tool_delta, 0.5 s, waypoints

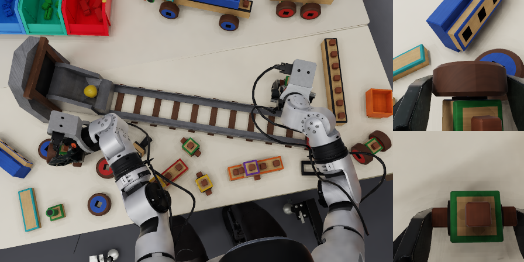R 229 783 301, 16 73 66, 97 -1 -23, 58. L -324 768 134, -87 43 -23, -6 38 92, 51. Camera 822, 0 97 23, 100 0 0

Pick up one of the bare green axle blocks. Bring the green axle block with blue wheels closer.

R500500500500500500459 L546497433461509511459
